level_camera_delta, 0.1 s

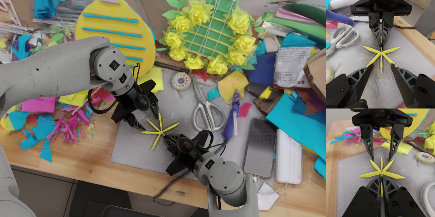R 6 1046 206, -59 58 55, 68 0 73, 1. L -35 1038 247, 42 82 -39, -68 0 -73, 50. Camera 1058, 0 96 27, 100 0 0

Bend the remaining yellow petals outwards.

R500500500500500500499 L505501495500500500511
